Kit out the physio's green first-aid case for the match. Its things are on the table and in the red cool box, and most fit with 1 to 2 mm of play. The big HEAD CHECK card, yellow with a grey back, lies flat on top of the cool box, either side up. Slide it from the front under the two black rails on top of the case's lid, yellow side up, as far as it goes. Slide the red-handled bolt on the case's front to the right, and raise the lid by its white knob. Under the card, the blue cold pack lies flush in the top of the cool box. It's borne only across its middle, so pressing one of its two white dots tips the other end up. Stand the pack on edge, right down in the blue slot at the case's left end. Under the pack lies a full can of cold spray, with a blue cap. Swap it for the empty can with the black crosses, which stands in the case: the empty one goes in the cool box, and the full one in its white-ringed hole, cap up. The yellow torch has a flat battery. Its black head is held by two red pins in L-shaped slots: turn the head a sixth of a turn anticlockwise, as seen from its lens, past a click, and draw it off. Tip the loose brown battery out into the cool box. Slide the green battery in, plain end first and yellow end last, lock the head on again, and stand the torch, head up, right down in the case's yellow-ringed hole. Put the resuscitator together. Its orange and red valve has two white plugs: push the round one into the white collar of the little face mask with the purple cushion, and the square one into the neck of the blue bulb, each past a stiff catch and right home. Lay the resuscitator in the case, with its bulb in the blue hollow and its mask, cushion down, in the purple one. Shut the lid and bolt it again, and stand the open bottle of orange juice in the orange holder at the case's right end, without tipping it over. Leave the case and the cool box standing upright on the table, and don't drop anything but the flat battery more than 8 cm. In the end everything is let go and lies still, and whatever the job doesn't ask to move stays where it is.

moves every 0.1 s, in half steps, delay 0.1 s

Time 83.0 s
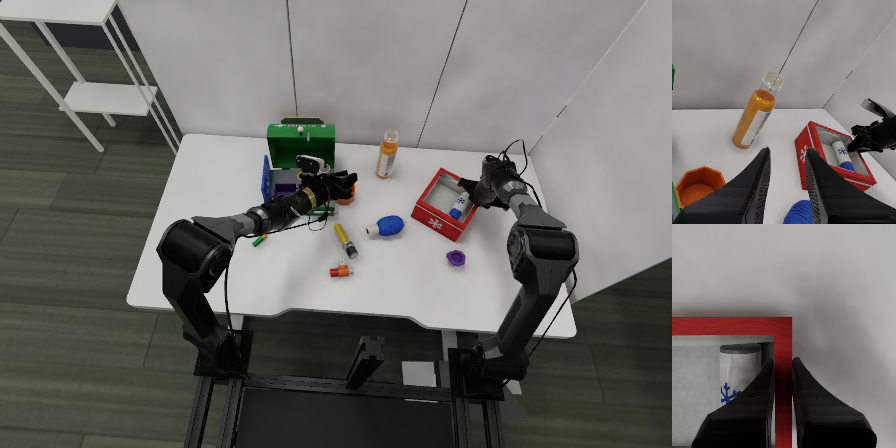C561 R605725386515596523580502440012 L511686390570526566570456443025

R532498503500506500490
R528498502500506500490
R524498502500506500490
R524498502500506500490
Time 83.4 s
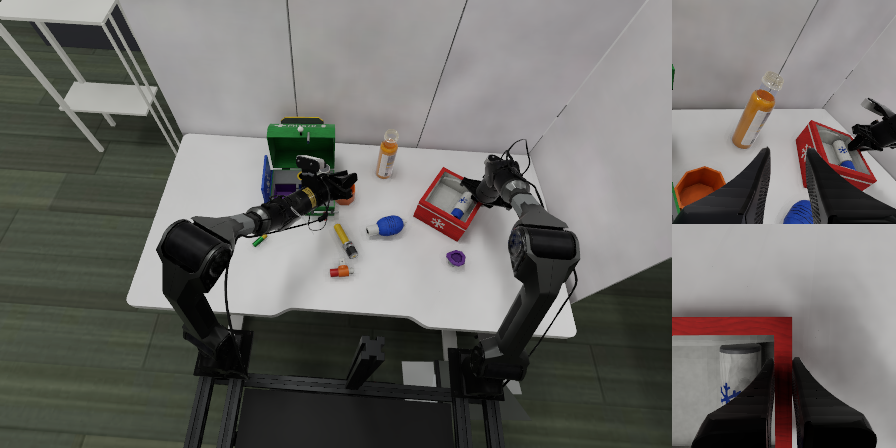C561 R607725386515596523580502440012 L511686390570526566570456443025

R522498501502506500490
R522498499502506500490
R518500499500506500490
R514498500
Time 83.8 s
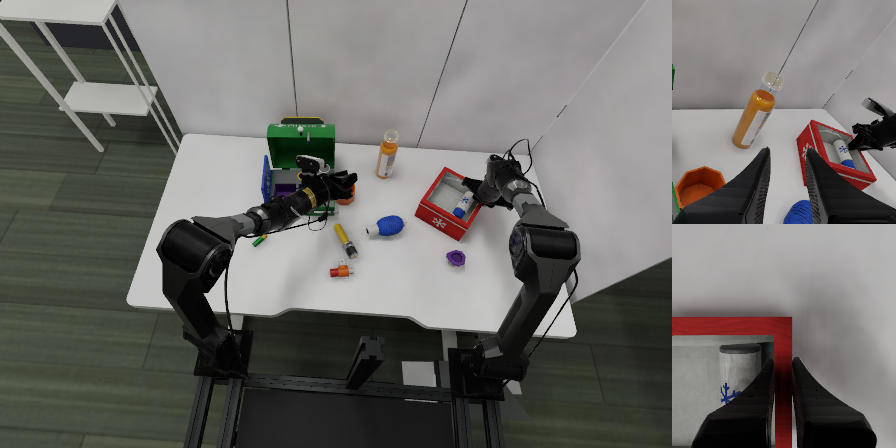C561 R608725386515596523580502440012 L511686390570526566570456443025

R508500499
hold
hold
hold
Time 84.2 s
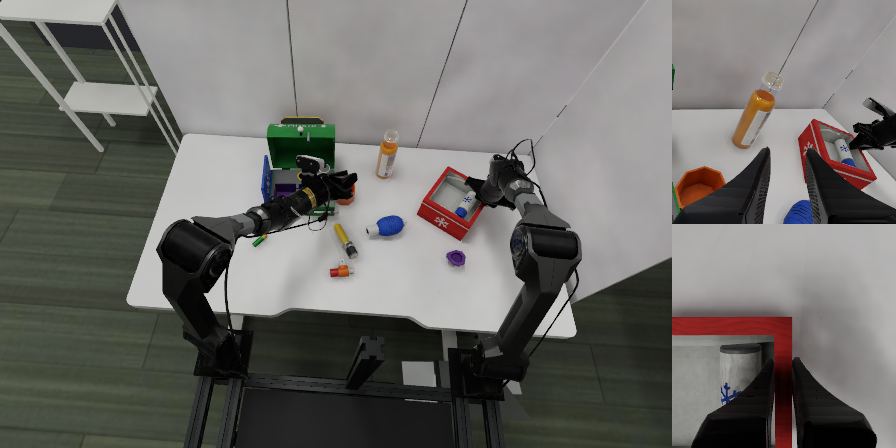C561 R610725386515596523579502438012 L511686390570526566570456443025

R498500500500500498514 L500500500500500500520
R498500500500500498513 L500500500500500500520
R498500500500500500510 L500500500500500500510
R488500502
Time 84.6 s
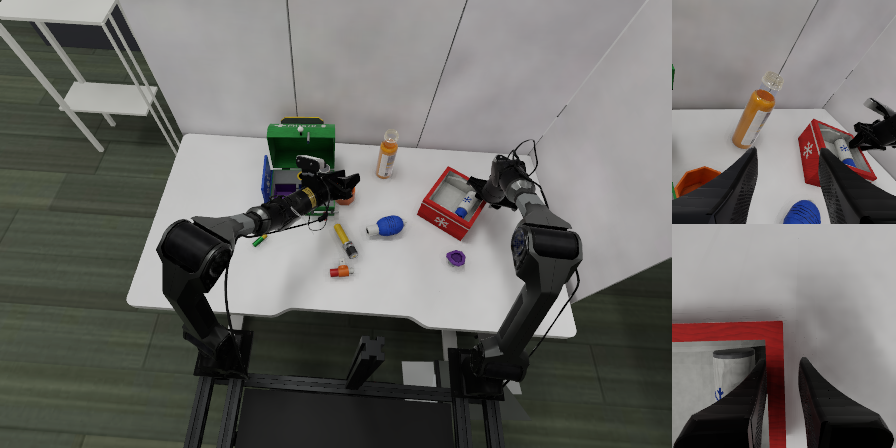C561 R611725386516596522577502436023 L511686390570526566570456443045

R488500502
R488500502
R488486500 L513486484505502505500
R488472498 L527474466513502510500
R481446503505496497500 L545460432518506517500
R474418512509496495500 L554450409521508523500
